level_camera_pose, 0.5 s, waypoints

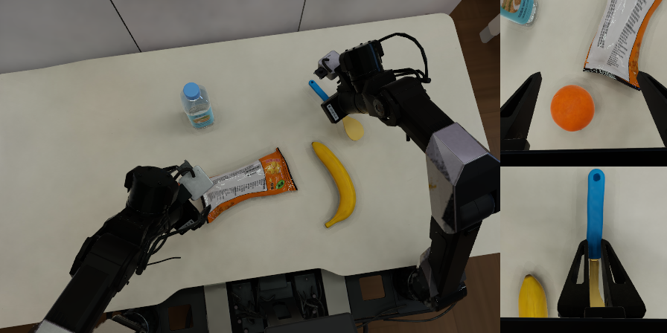R 182 788 313, -28 90 33, 78 1 63, 14. L -116 711 99, 31 82 48, 63 20 -75, 96. Camera 840, 0 98 20, 100 0 0
R545697328472590533578501563014 L471678275531582548563520425096

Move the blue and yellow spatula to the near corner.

R545695329472589535578500563000 L471677275532581549564520426097
